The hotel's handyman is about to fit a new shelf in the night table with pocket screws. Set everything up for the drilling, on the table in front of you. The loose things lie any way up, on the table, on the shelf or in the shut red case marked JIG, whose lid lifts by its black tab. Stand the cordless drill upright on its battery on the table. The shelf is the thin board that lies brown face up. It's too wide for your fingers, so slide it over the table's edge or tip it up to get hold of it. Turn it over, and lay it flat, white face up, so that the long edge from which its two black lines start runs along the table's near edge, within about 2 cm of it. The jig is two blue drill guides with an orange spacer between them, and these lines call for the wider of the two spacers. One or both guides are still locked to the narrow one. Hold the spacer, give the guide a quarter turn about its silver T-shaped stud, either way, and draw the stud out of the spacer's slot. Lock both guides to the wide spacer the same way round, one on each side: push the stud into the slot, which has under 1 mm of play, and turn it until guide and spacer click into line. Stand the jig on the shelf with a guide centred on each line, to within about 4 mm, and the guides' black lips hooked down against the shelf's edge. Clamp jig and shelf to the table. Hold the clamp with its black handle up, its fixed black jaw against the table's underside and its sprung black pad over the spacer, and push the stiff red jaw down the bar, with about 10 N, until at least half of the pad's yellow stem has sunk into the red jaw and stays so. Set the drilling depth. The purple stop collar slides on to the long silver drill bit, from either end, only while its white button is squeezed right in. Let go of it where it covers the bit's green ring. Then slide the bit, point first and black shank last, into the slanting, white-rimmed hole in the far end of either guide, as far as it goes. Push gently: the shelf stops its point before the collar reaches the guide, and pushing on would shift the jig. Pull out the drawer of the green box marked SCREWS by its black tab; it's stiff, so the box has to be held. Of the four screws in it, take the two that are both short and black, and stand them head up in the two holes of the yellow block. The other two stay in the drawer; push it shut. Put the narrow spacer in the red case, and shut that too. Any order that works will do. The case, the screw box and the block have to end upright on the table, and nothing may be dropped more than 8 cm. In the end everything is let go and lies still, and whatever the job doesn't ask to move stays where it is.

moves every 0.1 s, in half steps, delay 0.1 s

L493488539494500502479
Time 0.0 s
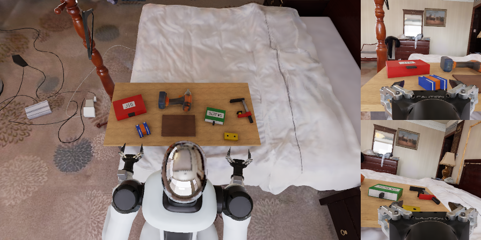C559 R583788377522506597596483479101e547765217 L428792386506510599600493494101e421763225

L483474577488498503479
L481462602492498505462e430578593
L483476603492498507473e433578607
L483504601488500507461
L481518602488500505474
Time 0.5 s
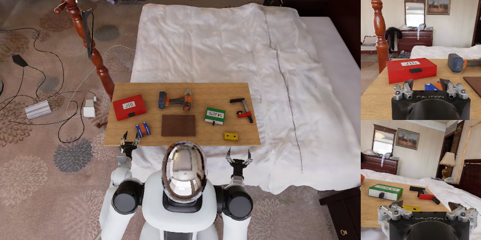C559 R583788377522506597596483479101e547765217 L424790406504522598600497497058e410777242

L479536598488498503463
L480546594488498503475
L482562585486498503468
L481568581488498505480e470520592
L489546549492498503491e478506554
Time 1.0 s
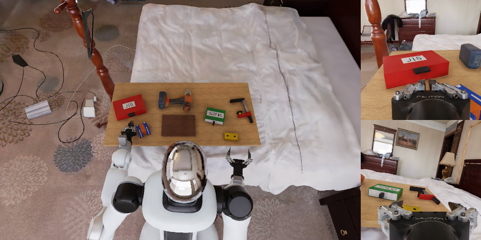C559 R583788377522506597596483479101e547765217 L419800428502532595600500498005e404790267

L495518516
hold
hold
hold
L498502526
L495506550
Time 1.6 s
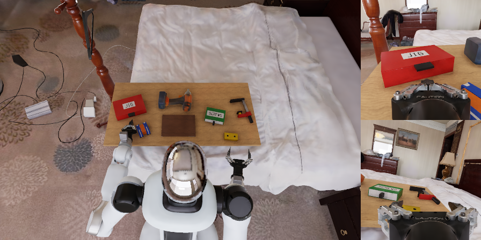C559 R583788377522506597596483479101e547765217 L418804433501535594600500499000e401790274

L493482543
L495458522e474490532
L497422516e462482531
L499404516
L496394524
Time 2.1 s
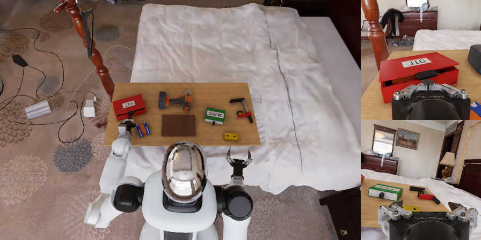C559 R583788377522506597596483479101e547765217 L417797440501537593600500499000e396789284

L490398533e458474557
L483404547e448464568
L480414553
L478432564
L473440570
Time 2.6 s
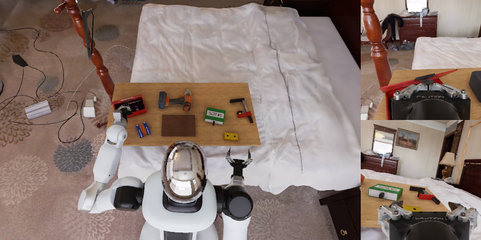C559 R583788377522506597596483479101e547765217 L414774450501535594600500499000e388783300

L469454578
L465464583
L467480580
L469490574e480454555
L472500566e477452546
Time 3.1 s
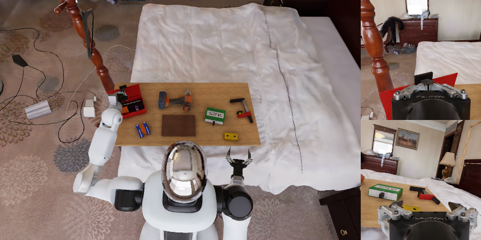C559 R583788377522506597596483479101e547765217 L408765469502534594600500498000e382773318

L470506558
L484508535
L493504513e496490506
Le494492498
hold
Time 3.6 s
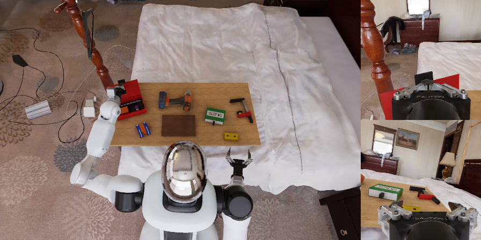C559 R583788377522506597596483479101e547766217 L404765479501535594600500499000e379767324

hold
hold
R532474522488502505492 L516494473500502500514
R563448544479502509492 L532488444500504500505
R560418562478502507483e626560562 L565496448496512504505
R547428567476502508487e645574592 L584508468494518506500e474462496
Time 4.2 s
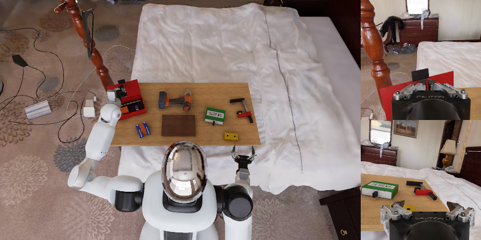C559 R591785382523520595597487479093e556770222 L407764473502536593600501497005e377766321

R515446569476500508482 L587514480492520507505e472454508
R502456566478502507488 L573514483493518509500
R482472561479502509484e793400627 L571514485492518505500
R470500556468500506490e775378652 L567512485494516504500e491474515
R454516557466500506486e705404685 L569510485494516506500e489468519
